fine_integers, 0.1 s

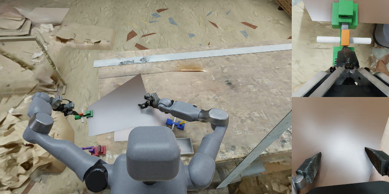R 630 38 9, 51 55 -66, 74 -68 1, 87. L 485 531 33, 13 -49 -86, -97 -24 0, 0. Camera -113 31 1141, 57 -2 -82, 0 -100 2
62984,3829,937,-23799,-10480,-10819,8714,48466,53085,3300,21720,-16993,5936,0

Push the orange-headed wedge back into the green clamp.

62798,3821,747,-23835,-10503,-10736,8644,48687,52060,3406,21675,-17037,5923,9
